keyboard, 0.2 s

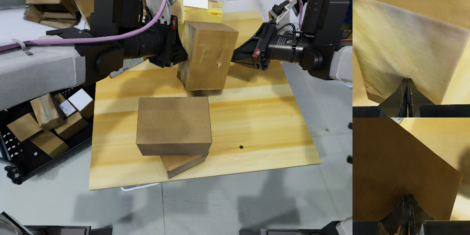R 138 417 380, -79 36 49, 46 88 11, 0. L 18 386 356, 73 44 53, 68 -34 -65, 0. Camera 548, 0 90 44, 100 0 0

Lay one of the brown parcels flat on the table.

R> d9 f4 w5 k8 l1 L> d8 f4 w1 k7 q2 l3
